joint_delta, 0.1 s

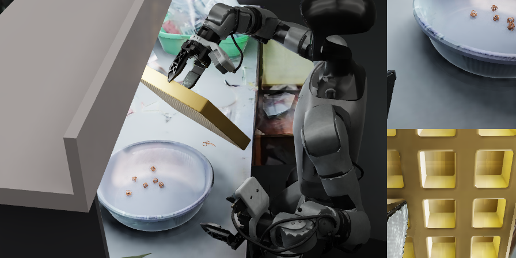R joints -95 -40 49 -4 3 13 62, 311 77 300, 35 69 -63, 29 56 78, 54. L joints 23 20 72 -39 -22 45 -80, 163 284 159, 89 -35 -28, -36 -93 2, 82. Camera -7 999 917, 23 -76 -60, -96 -29 0

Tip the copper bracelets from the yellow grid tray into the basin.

R564425483511544318590459
